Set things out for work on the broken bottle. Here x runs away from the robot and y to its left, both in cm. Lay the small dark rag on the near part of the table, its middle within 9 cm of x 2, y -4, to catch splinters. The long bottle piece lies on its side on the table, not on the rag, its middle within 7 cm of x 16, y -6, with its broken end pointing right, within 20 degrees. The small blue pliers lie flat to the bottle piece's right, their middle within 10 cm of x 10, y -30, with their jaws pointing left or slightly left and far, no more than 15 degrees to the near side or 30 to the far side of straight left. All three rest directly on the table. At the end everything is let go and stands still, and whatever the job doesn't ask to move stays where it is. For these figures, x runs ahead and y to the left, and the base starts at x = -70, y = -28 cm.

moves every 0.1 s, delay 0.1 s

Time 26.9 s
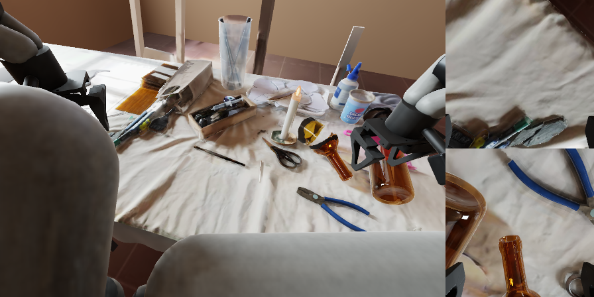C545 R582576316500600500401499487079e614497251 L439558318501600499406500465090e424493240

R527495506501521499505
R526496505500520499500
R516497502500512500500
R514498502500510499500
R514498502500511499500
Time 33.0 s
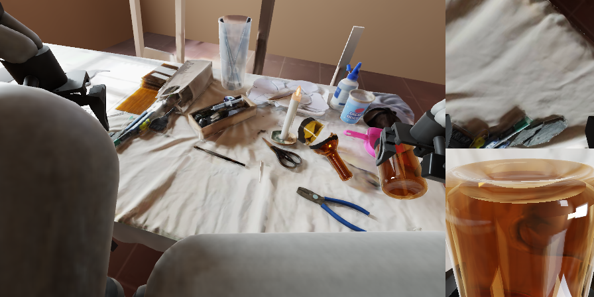C545 R605588323500600499408500539074e616500252 L439558318501600499406500465090e424493240

hold
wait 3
R496499499500502500490
R492499498500505500490
R481498496501510500490
R472498492500513500490
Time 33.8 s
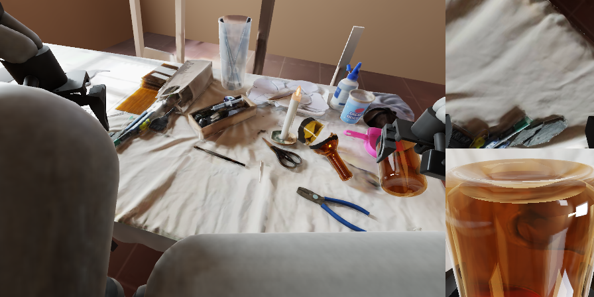C545 R604587323500600500410500544074e615500250 L439558318501600499406500465090e424493240

R466497490500515500490
R466495490501517500490
R476497493501511501490
R476498494500512500490
R472499494499518499490
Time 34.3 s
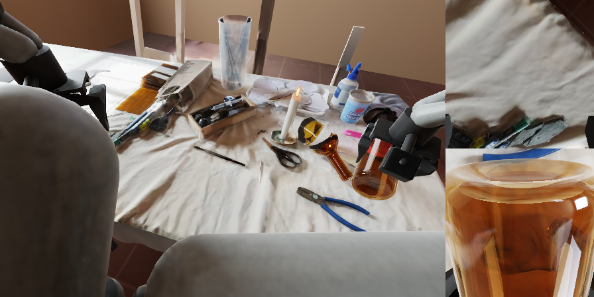C545 R590584320501600501426500567074e615498243 L439558318501600499406500465090e424493240

R473499493499510501490
R475500499500511500490
R471502503500517500490
R460502503499518501490
R459503506499517500490
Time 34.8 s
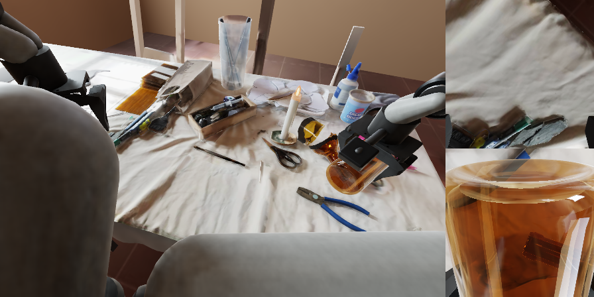C545 R577583319500600501446499584074e614498244 L439558318501600499406500465090e424493240

R462503510500518500490
R461503511501517500490
R462504512500517500490
R462504513500517500490
R463505515500518500490
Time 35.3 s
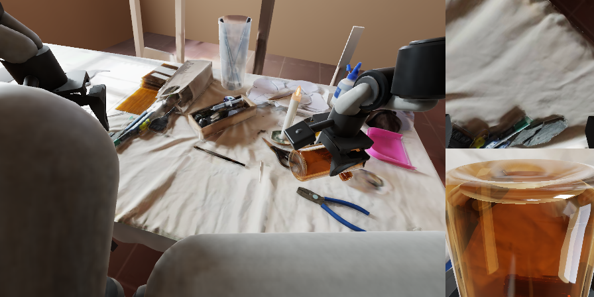C545 R557583325500600500482500598074e609498265 L439558318501600499406500465090e424493240

R465506516500518500490
R467506519501518500490
R467506518500518500490
R468506518500517499490
R469506520500516499490e472523543
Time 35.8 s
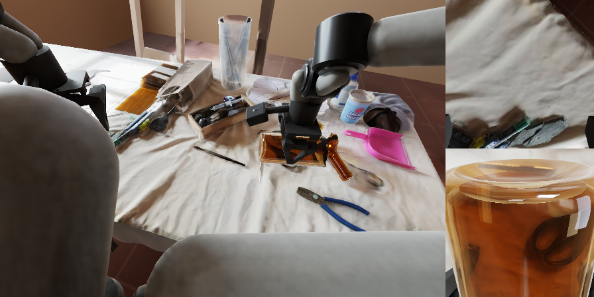C545 R541584334499600501516499599074e600504287 L439558318501600499406500465090e424493240

R478506512500509499490e478511526
R479504514500506499490
R477502520500507499490
R478502525501508499490
R474506519500505499490e467503518
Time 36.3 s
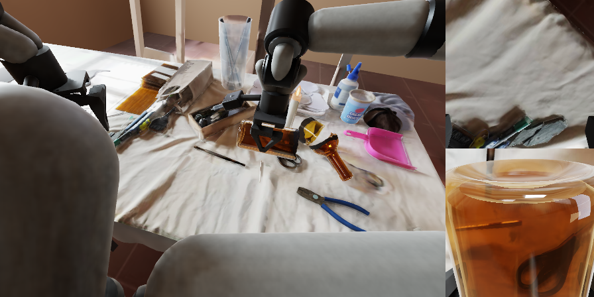C545 R529585343499600500532500595074e588511300 L439558318501600499406500465090e424493240

R473507521500505499490e463497515
R476504524502504498490
R480509518502503499490
R484514512501502499490
R490516510501503499490e479500504
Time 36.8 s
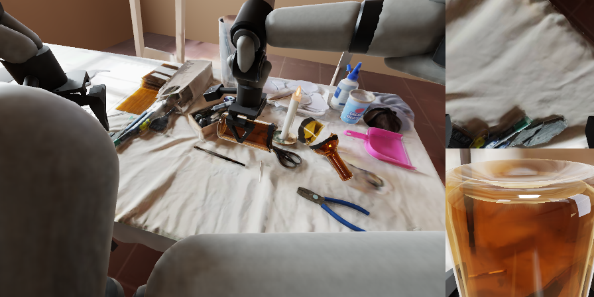C545 R518587352499600500539500592074e575513306 L439558318501600499406500465090e424493240

R495516505e483495501
R499512503
R499507504502500498490
R502510502
R502511500e493496499
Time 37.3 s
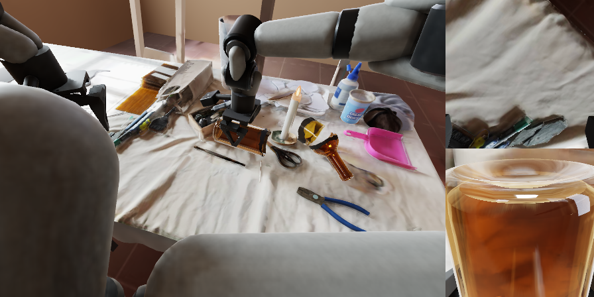C545 R516593354499600500542501591074e570513307 L439558318501600499406500465090e424493240

R502510499e492493497
R502505501
R500503504
R502505502
R502506501
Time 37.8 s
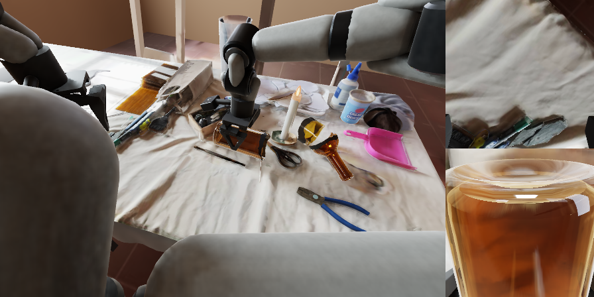C545 R516596353499600499542501591074e568512307 L439558318501600499406500465090e424493240

R502506501e495496498
R502505501501500499516e495495498
R502503500501500499516
R502503500501500499514
R503504500
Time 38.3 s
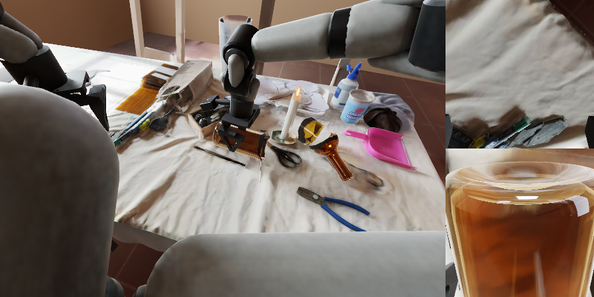C545 R515596354498600500542501591089e567511306 L439558318501600499406500465090e424493240

R503504499
R503504499
R502503499
hold
hold
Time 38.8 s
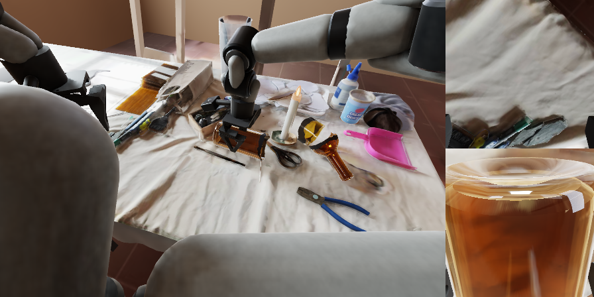C545 R516597354500600501542499591089e567511306 L439558318501600499406500465090e424493240

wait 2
R499495499
R499491499
R499481498
R499471498499499500500
R506464493498497499500e500470485
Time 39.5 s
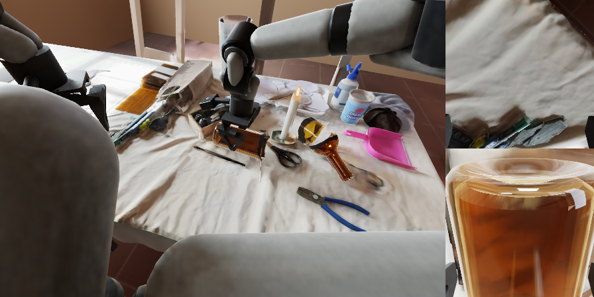C545 R516593353500600501541499591089e567508305 L439558318501600499406500465090e424493240

R512462490500495498500e504465480
R521469485501492497500
R524477481500490498500
R524484483500493498500
R525488483501492498500
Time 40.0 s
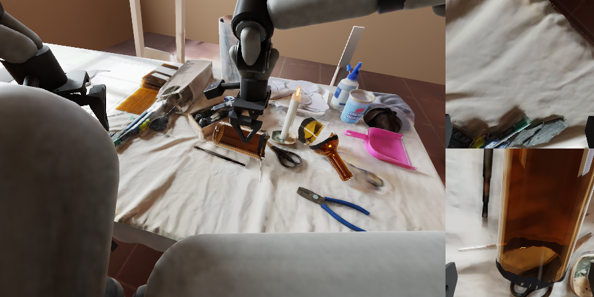C545 R524579345504600500529499596089e573494294 L439558318501600499406500465090e424493240

R527490480501490497500
R531491477500489497500
R521492487500493498500
R522492490501493498500
R528493488501490498500
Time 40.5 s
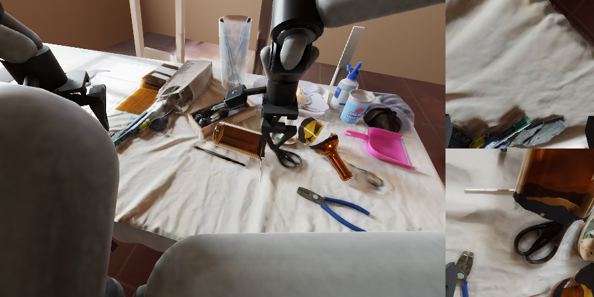C545 R536576338507600503514496599089e582487284 L439558318501600499406500465090e424493240

R534493482500489498500
R524493492501494498500
R523494494501494498500
R529495493501490498500
R538495490500489498500
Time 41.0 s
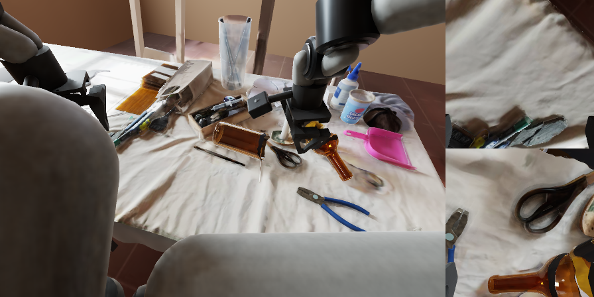C545 R548575333510599506496494600089e589483272 L439558318501600499406500465090e424493240

R526493497501494498500
R525495499501493498500
R531497500501489497500e517506476
R540497499501489497500e521508471
R525497499501495499500
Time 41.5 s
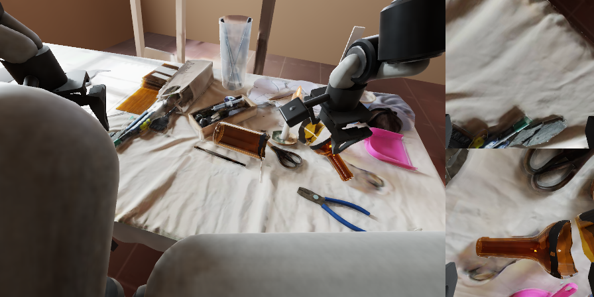C545 R564573333513599511478492597089e597483259 L439558318501600499406500465090e424493240

R524499503501494499500
R530498511502490498500
R540499513501489497500
R540500516502491497500
R535502519502490497500
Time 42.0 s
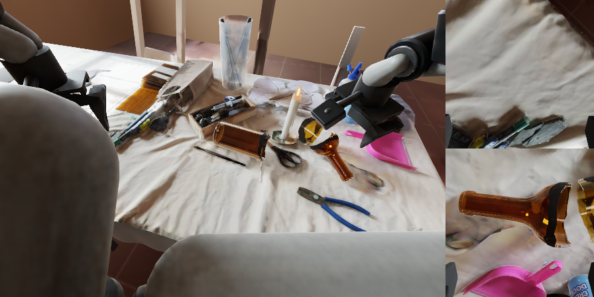C545 R579571338513598518458489590089e603487253 L439558318501600499406500465090e424493240

R535504520502490498500
R525502514501494498500e508508504
R524501515502494498500e508508506
R526502519502490499500
R536503523503490498500
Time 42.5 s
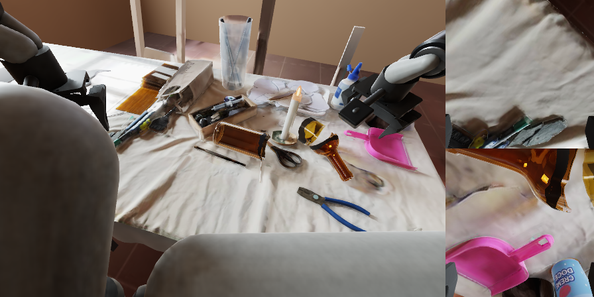C545 R592573347512597522443488582089e606490255 L439558318501600499406500465090e424493240

R524501517502493498500
R521500517502493499500
R525500521503490499500
R534501524503490498500
R523503515502493499500
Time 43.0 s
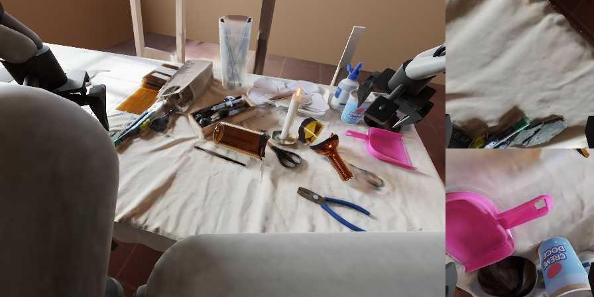C545 R604574355509596528432486572089e607493261 L439558318501600499406500465090e424493240

R521503517502492499495
R523502521502489499495
R534501525503490498500
R522504515502493499500
R520505515502492499500
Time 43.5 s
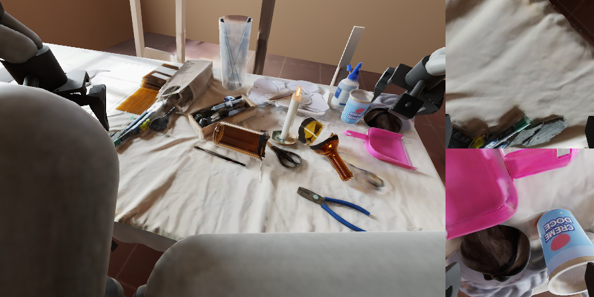C545 R617575364506594533421484559084e606497271 L439558318501600499406500465090e424493240

R522503519502489500500
R529502521503491499500
R520505513501494499500
R513505511501494500500
R512502513501494500500
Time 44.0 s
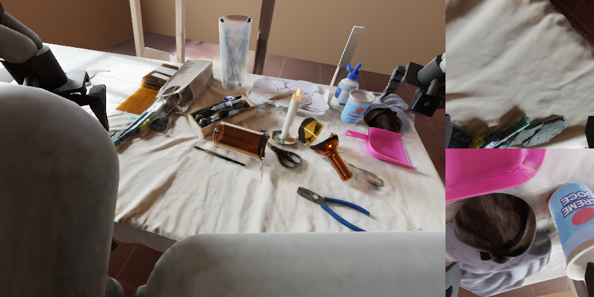C545 R627576372501593537413483546084e604503281 L439558318501600499406500465090e424493240

R514502510501496500500
R510504508501497500500e497511514
R507503507501497500500
R507502505
R507502503500499500500
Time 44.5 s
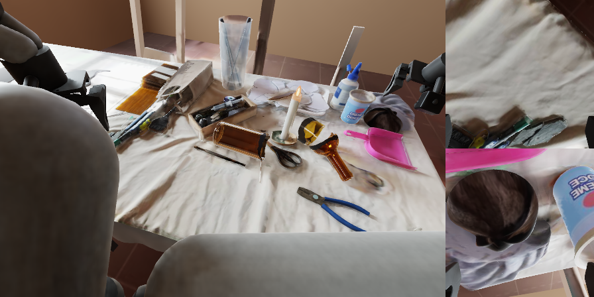C545 R632576377498592539409482538084e602508289 L439558318501600499406500465090e424493240

R505501504500498500500
R505501504
R504502504500499500500e504506503
R504503503501499500500e507507501
R504505500
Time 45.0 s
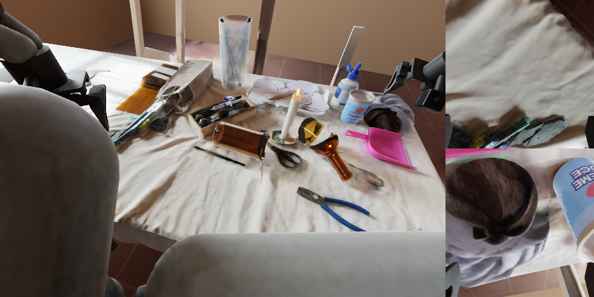C545 R632576380495592540408480535084e600511293 L439558318501600499406500465090e424493240

R507504497
R505500499
R505499500
R504499501
R503500501
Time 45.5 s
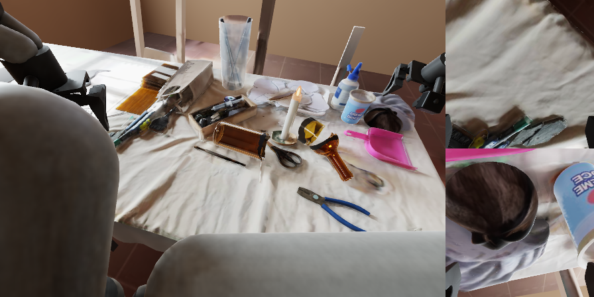C545 R633577379496592539408481534084e601512293 L439558318501600499406500465090e424493240

R502499501
R502499501
hold
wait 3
R504505501
R508510502
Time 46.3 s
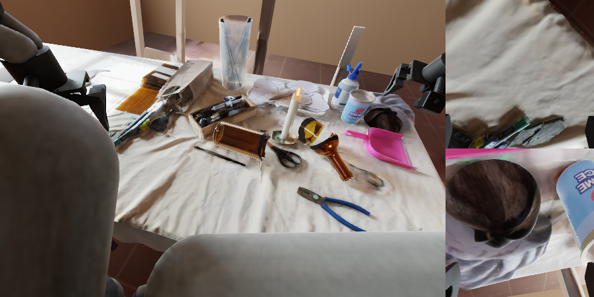C545 R634577379497592540408482535084e601513293 L439558318501600499406500465090e424493240

R514521502
R514531504e515536508
R509539501497499501500e519541502
R509544497496499500500
R505537495496500499500
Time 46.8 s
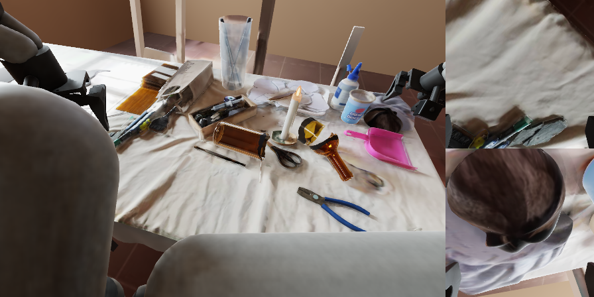C545 R642588383497591541408481535084e605525296 L439558318501600499406500465090e424493240

R493528499
R489521503e507517495
R493515505e508517494
R494514501
R499515495497500499500
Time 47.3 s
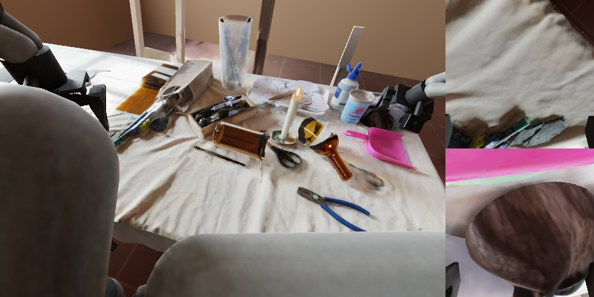C545 R638597384495591542408479534084e607533296 L439558318501600499406500465090e424493240

R499509496498500499460
R500508496497500499460
R503509494497500498460
R501514492496500499460
R499516491495500499466
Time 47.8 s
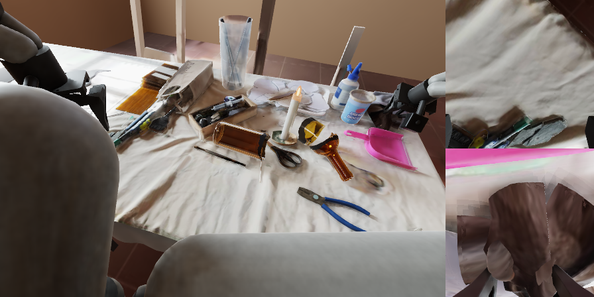C545 R640595385496590544408479534032e608533295 L439558318501600499406500465090e424493240

R499515492496500499468
R499514492496500500468
R500514491495500499468
R500510491495500500490
R501506490496501500490
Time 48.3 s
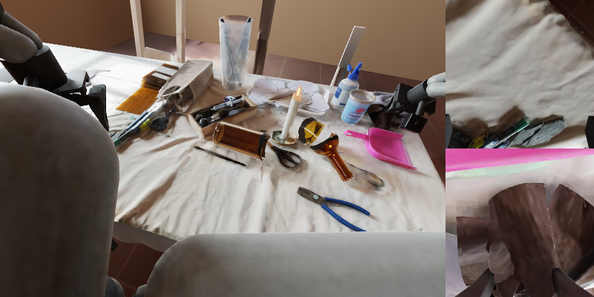C545 R640595385497590543408480534032e608533295 L439558318501600499406500465090e424493240

R503494487496502500490e509493490
R505484487497503500490
R508470486497504499490
R510459485498504498490
R507448489500503498490
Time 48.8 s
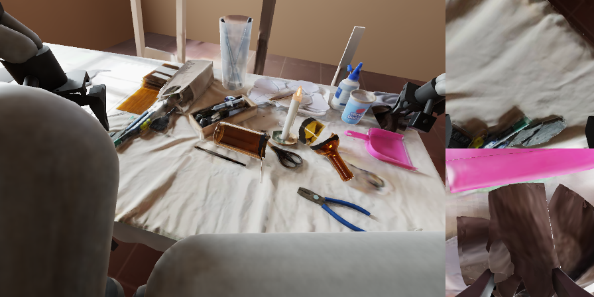C545 R641588379498592538411481541032e611527291 L439558318501600499406500465090e424493240

R506447488501503498490
R504464489500502499490
R502476492499501499490
R500490495
R499498496
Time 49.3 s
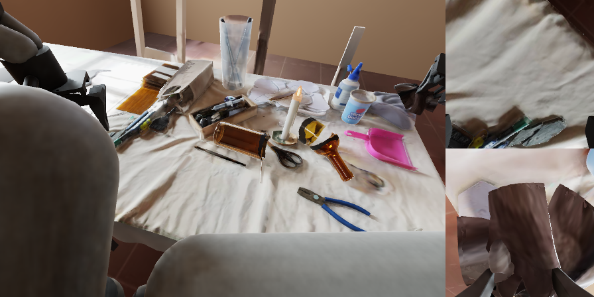C545 R644571376501591541413481545032e613517285 L439558318501600499406500465090e424493240

R499502496
R499502497
R498502498
R499501498
hold
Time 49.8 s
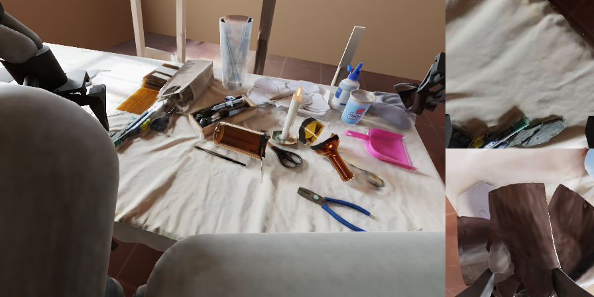C545 R644571375500592540412481544032e613517285 L439558318501600499406500465090e424493240

hold
hold
hold
R497501496
R495501492
R490499485
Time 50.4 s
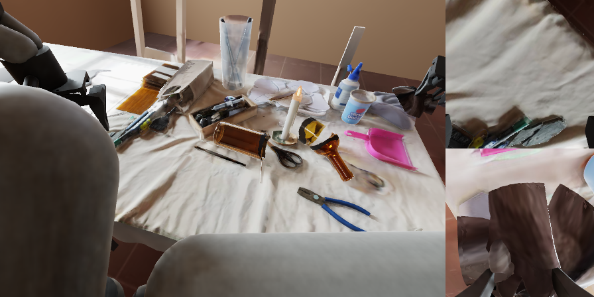C545 R642573373499593537412482544032e614516283 L439558318501600499406500465090e424493240

R489494478
R486494472
R487494470
R492495481
R491496482
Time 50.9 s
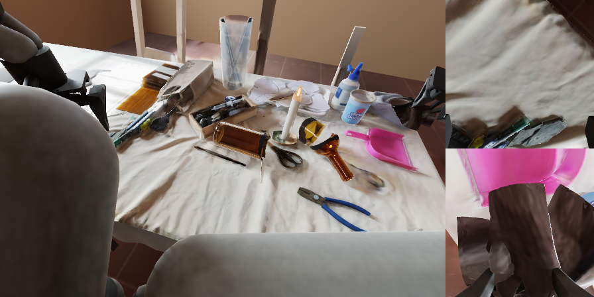C545 R634574361500593537412482544032e618508267 L439558318501600499406500465090e424493240

R485499477
R483500478
R488497480
R484498477
R481500476
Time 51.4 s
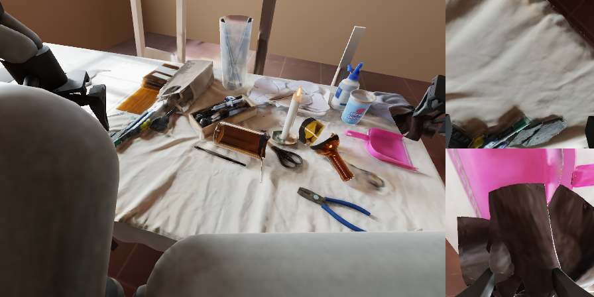C545 R625575349500593538412482543032e619503253 L439558318501600499406500465090e424493240

R483499477
R481499476501500500490
R481501477
R482500477
R480500476
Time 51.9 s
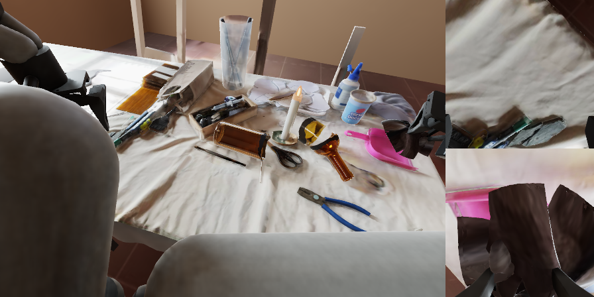C545 R617576337500593537411483543032e617500241 L439558318501600499406500465090e424493240

R480501477
R479500480
R475500480
R475500483
R475500485
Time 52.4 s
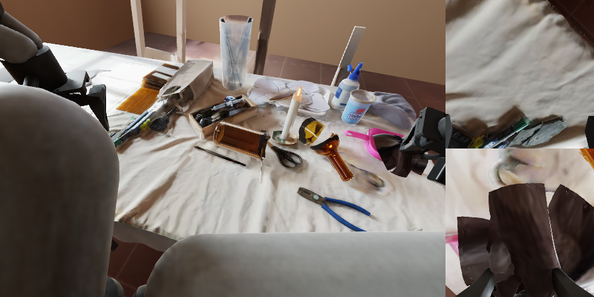C545 R604578324500593537411483542032e615499228 L439558318501600499406500465090e424493240

R472500485
R471500487
R472499488
R471500486501500500490
R470500487
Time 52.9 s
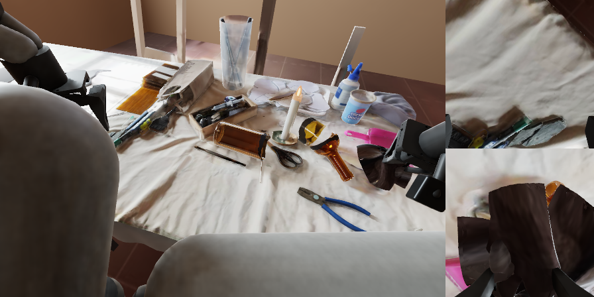C545 R592579317500593537411483543032e613500222 L439558318501600499406500465090e424493240

R471500488
R470500488
R471500488e499511490
R471500494e502511497
R469496501
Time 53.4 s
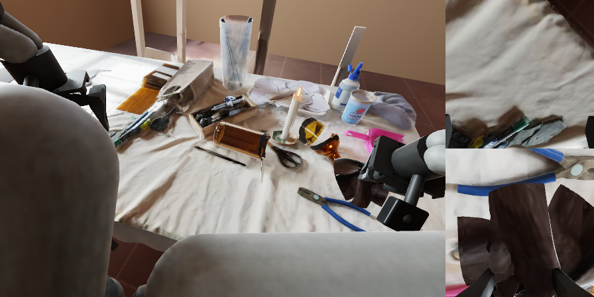C545 R577580309500593536412483544032e611502217 L439558318501600499406500465090e424493240

R469496502
R465502498
R466500504
R466499505501498500490
R466499505
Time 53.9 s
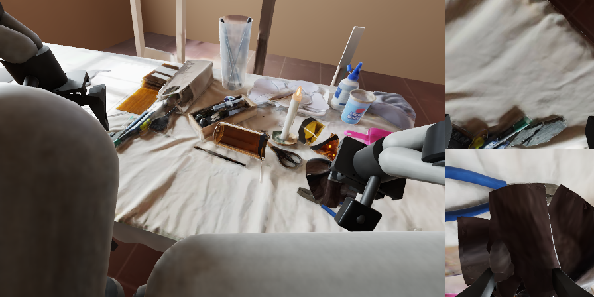C545 R560580310500593538412482544032e613501227 L439558318501600499406500465090e424493240

R463500504
R465501503
R465501504
R462502504
R464501504500497501490
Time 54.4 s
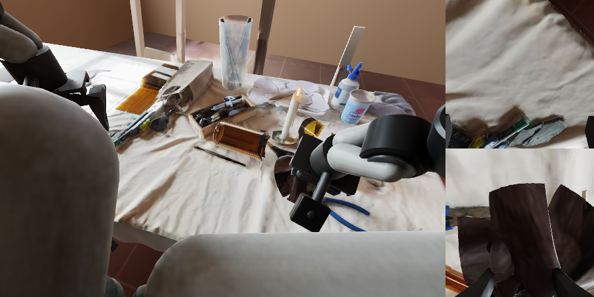C545 R544582311501593537412484545032e609494248 L439558318501600499406500465090e424493240

R463500507501497501490
R462502508
R460503508e470490549
R464503510e466490543
R463500516
